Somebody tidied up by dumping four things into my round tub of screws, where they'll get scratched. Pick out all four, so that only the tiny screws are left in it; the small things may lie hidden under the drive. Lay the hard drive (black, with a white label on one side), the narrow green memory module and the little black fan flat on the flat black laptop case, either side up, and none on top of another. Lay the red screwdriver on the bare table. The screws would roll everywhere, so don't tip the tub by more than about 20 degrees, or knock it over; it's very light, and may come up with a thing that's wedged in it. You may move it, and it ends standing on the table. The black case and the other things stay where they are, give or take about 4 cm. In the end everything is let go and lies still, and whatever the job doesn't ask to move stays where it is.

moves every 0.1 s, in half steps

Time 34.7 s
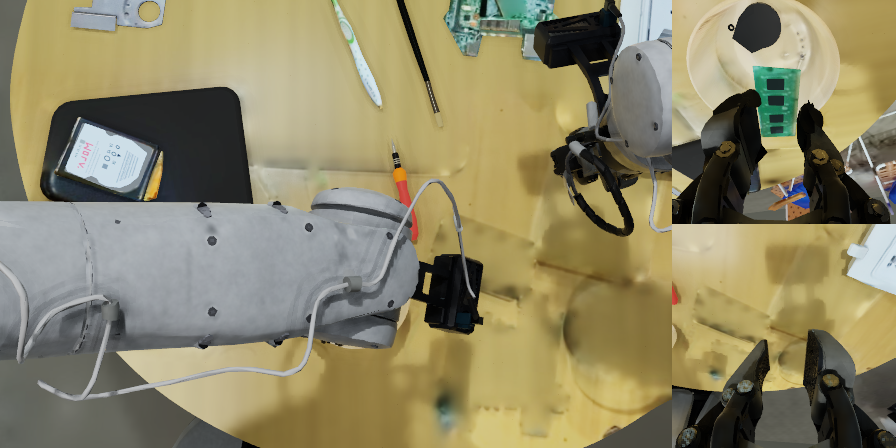C583 R565682288501600500598499521028e611592232 L505691257499600494483494402026e443582251

hold
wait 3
L482498522502496499490
L465498543502494499490
L452498557503492501490
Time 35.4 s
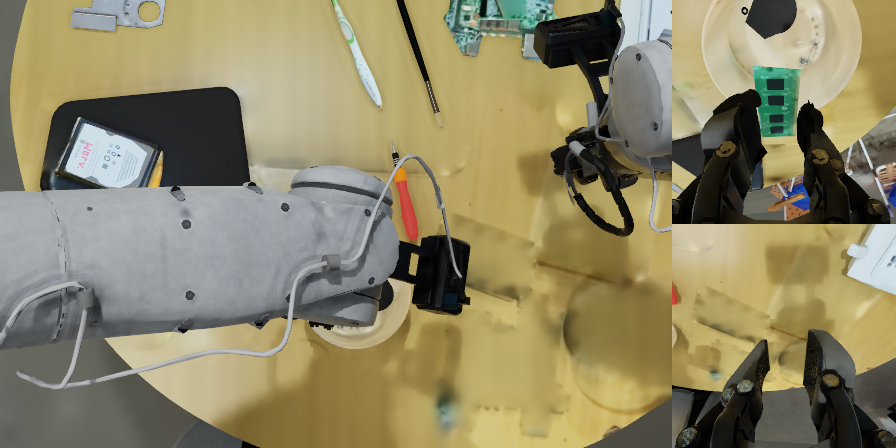C583 R565682288501600500598499521028e611592232 L501690262500600494485494401026e440581251

L450500558503492501490
L451500560503492501490
L468500537
L468500537502496499490e474510499
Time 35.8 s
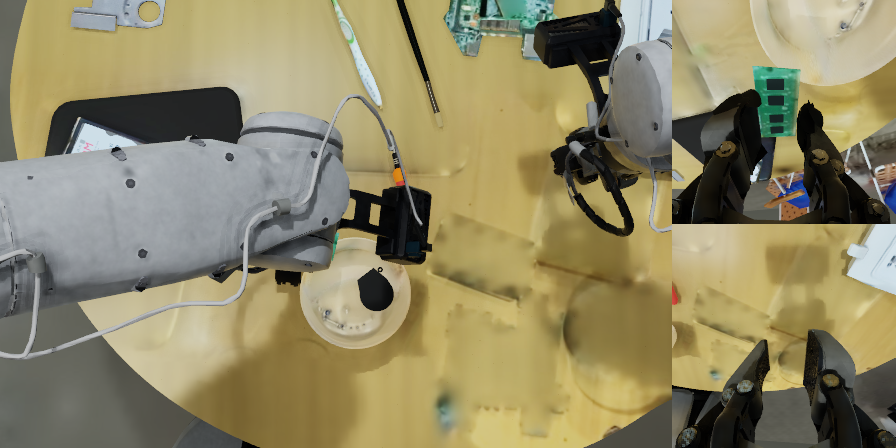C583 R565682288501600500598499521028e611592232 L493690272500600495489496401026e435580250

L459502546502496499490e469514499
L450504558503492501490
L471504535
L470506536500494500490
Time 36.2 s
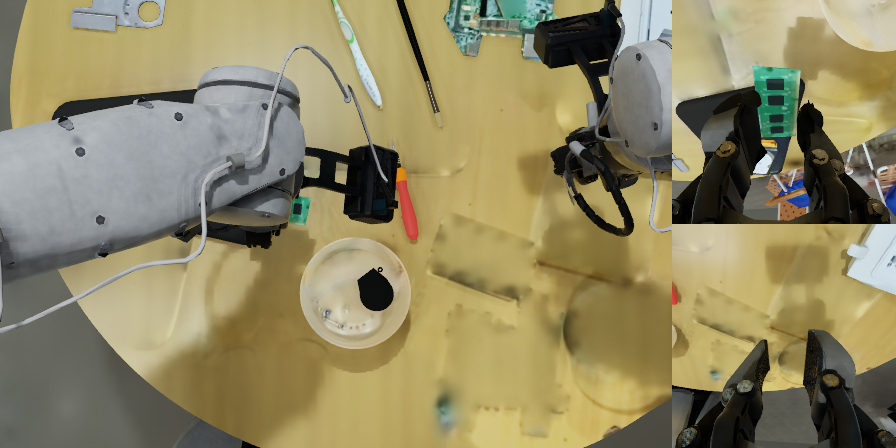C583 R565682288501600500598499521028e611592232 L486690280501600497492497400026e430582250

L461510545500494500490
L447512560503492501490
L468508532
L466508533501494502490
